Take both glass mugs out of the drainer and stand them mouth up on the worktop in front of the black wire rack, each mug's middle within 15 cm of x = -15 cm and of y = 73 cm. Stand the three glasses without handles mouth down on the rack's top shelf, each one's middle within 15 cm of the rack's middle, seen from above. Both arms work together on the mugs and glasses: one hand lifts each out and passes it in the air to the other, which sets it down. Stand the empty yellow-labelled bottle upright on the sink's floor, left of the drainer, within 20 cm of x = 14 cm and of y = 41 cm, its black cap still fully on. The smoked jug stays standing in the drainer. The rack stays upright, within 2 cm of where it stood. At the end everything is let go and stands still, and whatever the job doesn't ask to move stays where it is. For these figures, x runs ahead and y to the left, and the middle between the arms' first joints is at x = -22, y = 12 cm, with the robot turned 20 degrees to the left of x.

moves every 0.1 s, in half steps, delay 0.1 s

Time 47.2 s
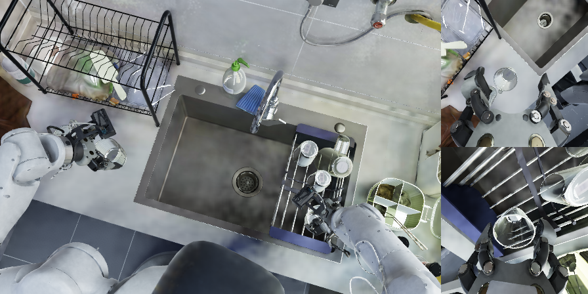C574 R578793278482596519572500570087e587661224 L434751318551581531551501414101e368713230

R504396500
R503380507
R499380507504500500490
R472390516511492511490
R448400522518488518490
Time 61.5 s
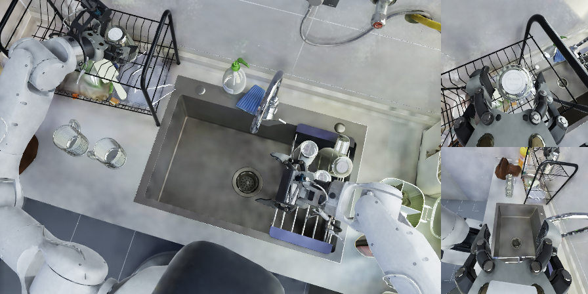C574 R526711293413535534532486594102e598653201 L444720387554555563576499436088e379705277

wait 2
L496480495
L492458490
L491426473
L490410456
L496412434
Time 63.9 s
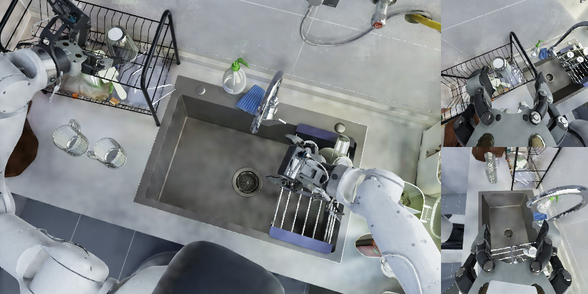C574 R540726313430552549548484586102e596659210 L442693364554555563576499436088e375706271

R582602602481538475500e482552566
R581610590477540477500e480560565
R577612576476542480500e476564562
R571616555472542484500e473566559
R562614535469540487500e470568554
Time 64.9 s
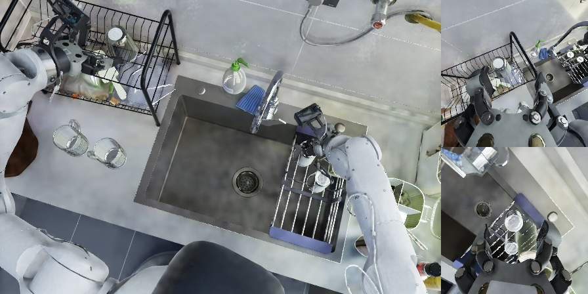C574 R573777333482589542590497544102e586685234 L442693364554555563576499436088e375706271

R501532491487510501500e486524512
R497512497e493510505
R496502502
R496500502
hold
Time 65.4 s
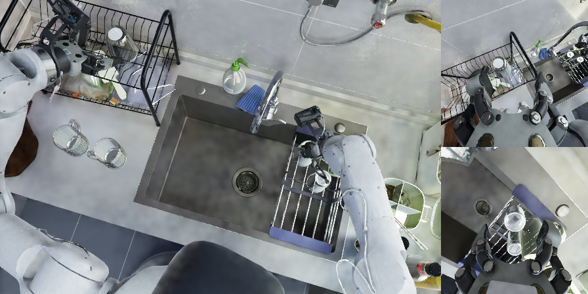C574 R573781332484591538591499541102e583690236 L442693364554555563576499436088e375706271

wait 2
R500514500500500500474
R503526501500500500474
R502536499500500500483
R504534498
R501530497
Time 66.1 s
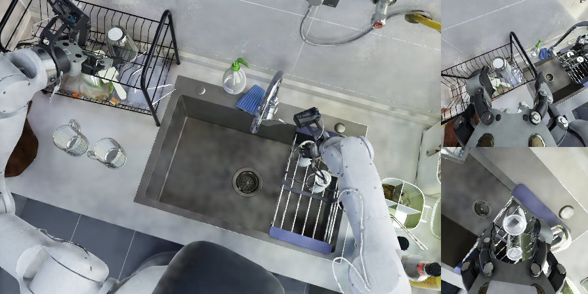C574 R573786332483591538592500540077e582693236 L442693364554555563576499436088e375706271

R502524499
R501520497
R502516499
R502516499
R502516499
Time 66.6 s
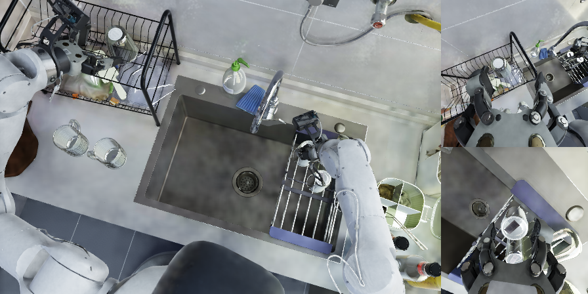C574 R574791332484591538592500540077e581696237 L442693364554555563576499436088e375706271

R501516497
R502510499
R500504500
hold
hold
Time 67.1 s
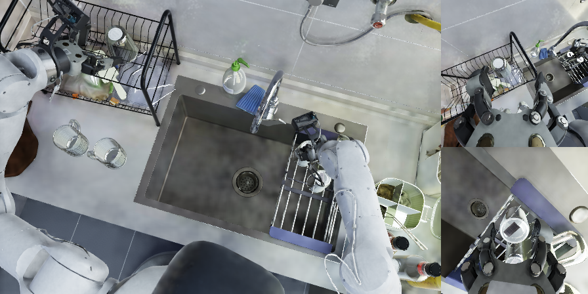C574 R573792332483591538592500540077e580697237 L442693364554555563576499436088e375706271

hold
R502502499500500500460
R502502499500500500460
R502500499500500500460
R502500499500500500460
R502500499500500500460
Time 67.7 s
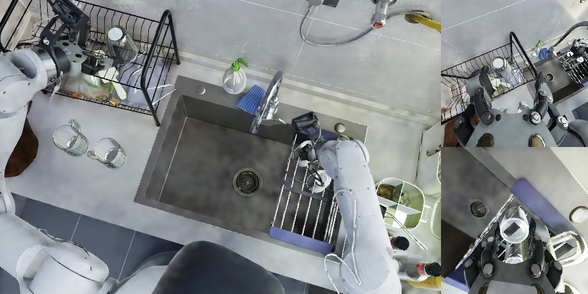C574 R574793332484591538592500540060e581697237 L442693364554555563576499436088e375706271

R500500500500500500460
R498486490
R496470480
R495430474
R497400473
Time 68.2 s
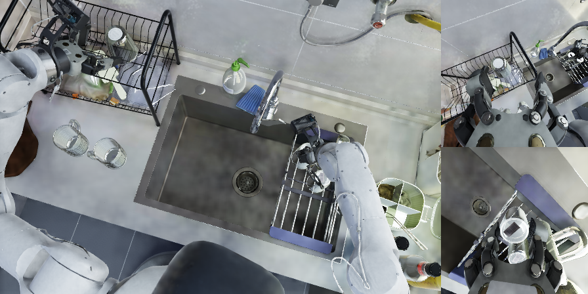C574 R572788328484592537591500540060e584691234 L442693364554555563576499436088e375706271

R498380484
R498376496
R485378495503506503490
R471384488503512507490
R451394475503516512490
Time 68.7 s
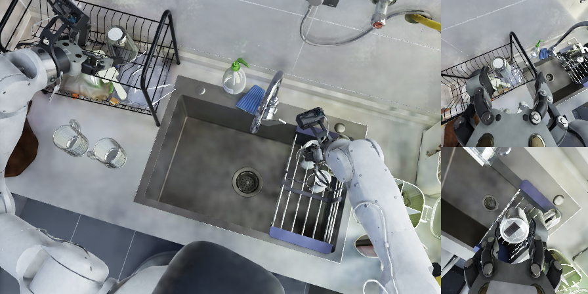C574 R569761323483591538593502536060e591674226 L442693364554555563576499436088e375706271

R443402468504520514490
R434406461502520514490
R434408461502520514490
R434408461504520514490
R434408461504520514490
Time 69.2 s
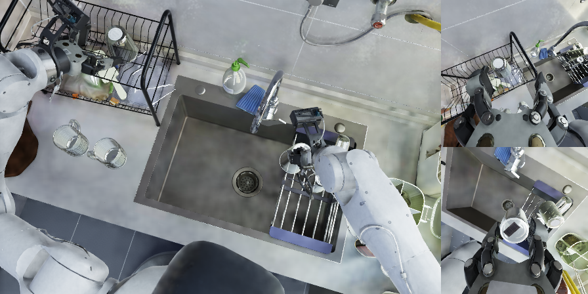C574 R554740314481589541598513517060e595663217 L442693364554555563576499436088e375706271

R434406461504520514490
R432406461504520514490
R432408461504522516490
R434408461504520516490
R442418466503518512490
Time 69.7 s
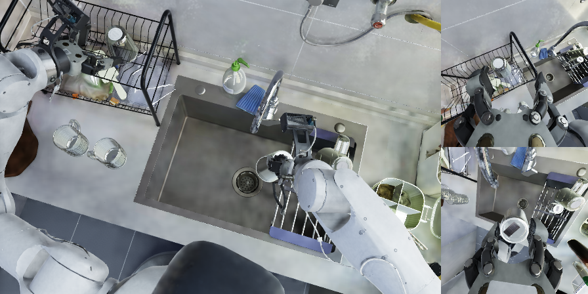C574 R538719303479586546597526497060e595656209 L442693364554555563576499436088e375706271

R449428471502516510490
R470456485502506506490
R485480495e495488493
R497494499
hold
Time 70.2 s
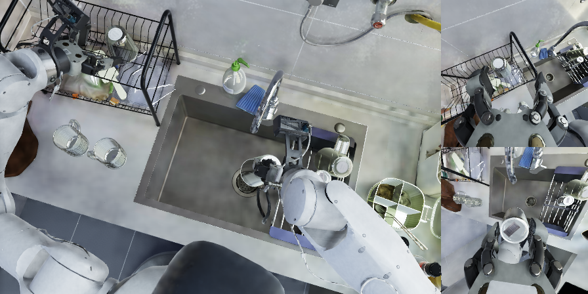C574 R531710299478585548595530491060e595653207 L442693364554555563576499436088e375705271

hold
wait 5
L504498498e499498498
L515494500505504502500e495488498
L530488500513508505500e490476496
L546486496516514508500e487464495
